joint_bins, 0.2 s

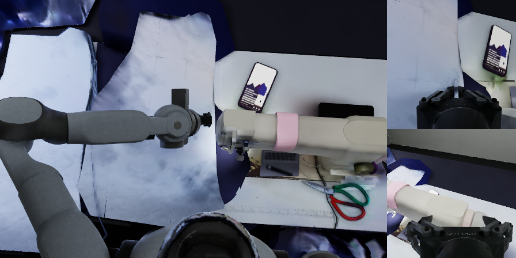R joints -143 47 111 121 54 -32 -50, 300 -457 309, 73 33 -60, 40 -92 -1, 102. L joints -4 -51 77 -108 -136 -1 -48, 442 7 38, 36 -30 -89, -2 -95 31, 9. Camera 18 19 1421, 27 2 -96, 7 -100 0

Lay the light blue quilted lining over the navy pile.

128 128 128 128 128 128 128 255 130 127 128 130 130 127 129 0
